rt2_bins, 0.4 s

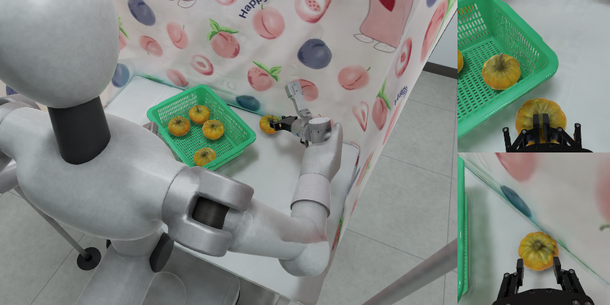R 575 -188 103, 54 61 -59, 74 -67 -2, 41. L 252 70 86, 33 -71 -62, -89 -46 5, 5. Camera -207 -351 960, 54 25 -80, 41 -91 0

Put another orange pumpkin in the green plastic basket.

0 128 128 128 128 128 128 102 145 164 185 106 132 149 255
